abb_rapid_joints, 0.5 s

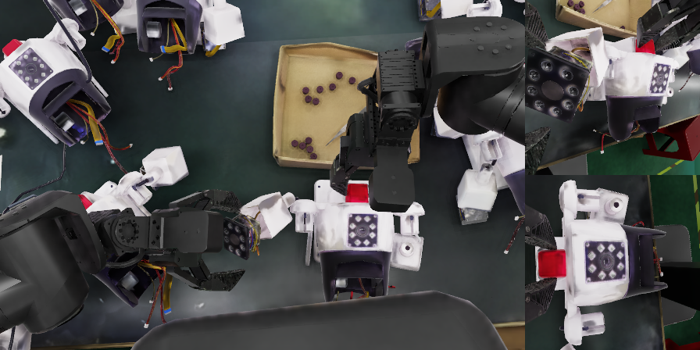R joints -49 -43 77 -93 22 -36 82, 273 -146 151, -34 5 -94, 12 99 1, 36. L joints -13 59 -61 -129 8 31 -34, 202 34 152, -5 -66 -75, -100 8 0, 84. Camera 159 13 979, 18 -1 -98, -6 -100 0
T_ROB_R: MoveAbsJ [-48.8,-43.3,76.6,-92.6,21.8,-35.9,81.5], vmax, fine, tool0;
T_ROB_R: g_MoveTo 35.5;
T_ROB_L: MoveAbsJ [-13.0,58.8,-60.7,-128.7,7.8,30.7,-33.9], vmax, fine, tool0;
T_ROB_L: g_MoveTo 83.7;

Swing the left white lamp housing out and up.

T_ROB_R: MoveAbsJ [-48.8,-43.4,76.7,-92.6,21.9,-35.7,81.8], vmax, fine, tool0;
T_ROB_R: g_MoveTo 22.6;
T_ROB_L: MoveAbsJ [-18.4,51.3,-62.2,-140.9,6.7,53.3,-35.2], vmax, fine, tool0;
T_ROB_L: g_MoveTo 83.8;
